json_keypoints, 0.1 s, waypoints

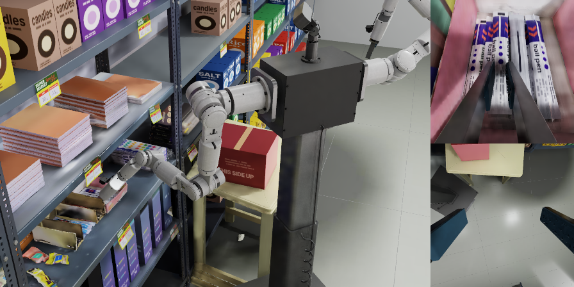R 260 -497 544, 28 2 -96, 61 -78 16, 94. L 411 698 33, 47 47 -75, 71 -70 1, 13. Base. Head 54 46. Camera -1430 1031 1348, 78 -37 -50, -42 -91 0
{"right": {"points": [226.2, -499.0, 658.9, 224.9, -452.7, 534.4, 294.3, -541.3, 552.9]}, "left": {"points": [355.3, 642.3, 123.3, 423.1, 686.7, 33.3, 399.6, 709.8, 33.1]}, "base": [0.0, 0.0, 0.000], "head": [0.948, 0.798]}

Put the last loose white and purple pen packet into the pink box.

{"right": {"points": [226.1, -499.2, 658.8, 224.8, -452.8, 534.3, 294.1, -541.4, 552.7]}, "left": {"points": [355.1, 642.2, 123.1, 426.8, 683.1, 33.4, 395.9, 713.5, 33.0]}, "base": [0.0, 0.0, 0.001], "head": [0.943, 0.798]}
